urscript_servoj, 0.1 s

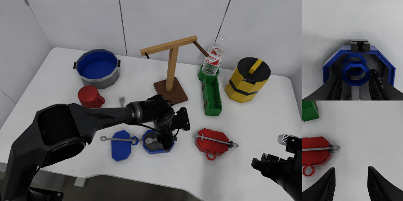R joints -11 44 -30 -3 43 3, 207 -338 205, 61 -9 -79, -15 -99 0, 36. L joints -51 129 -93 -1 52 23, 290 -51 40, 4 -11 -99, -95 -30 0, 31. Camera 20 -46 716, 52 9 -85, 17 -98 0
servoj([-0.1919, 0.7620, -0.5149, -0.0464, 0.7505, 0.0567]) # right
rq_move(163) # right
servoj([-0.8971, 2.2450, -1.6288, -0.0233, 0.9128, 0.4026]) # left
rq_move(177) # left

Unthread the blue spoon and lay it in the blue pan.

rq_move(162) # right
servoj([-0.8997, 2.2590, -1.6366, -0.0257, 0.9317, 0.4003]) # left
rq_move(143) # left
